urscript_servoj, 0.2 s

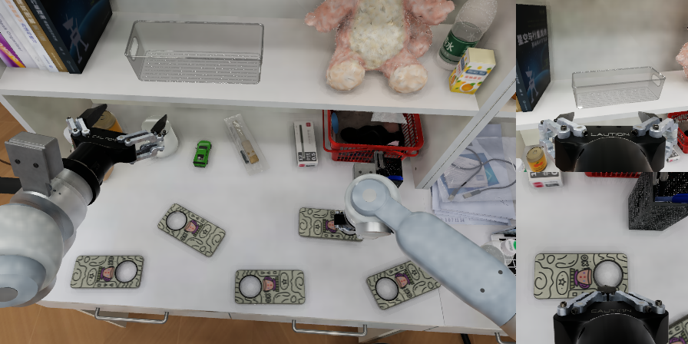R joints -8 46 -47 92 134 -40 73, 513 -213 42, 20 -7 -98, -1 -100 7, 0. L joints 13 -17 13 -136 -109 28 -59, 532 209 438, 92 -11 -37, -12 -99 -1, 101. Camera 170 -18 922, 48 4 -88, 8 -100 0
servoj([-0.1379, 0.7995, -0.8211, 1.6116, 2.3330, -0.6986, 1.2685]) # right
rq_move(255) # right
servoj([0.2251, -0.3011, 0.2327, -2.3750, -1.9069, 0.4817, -1.0293]) # left
rq_move(0) # left

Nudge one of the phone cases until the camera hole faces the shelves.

servoj([-0.0795, 0.8800, -0.9182, 1.5003, 2.3253, -0.6861, 1.2863]) # right
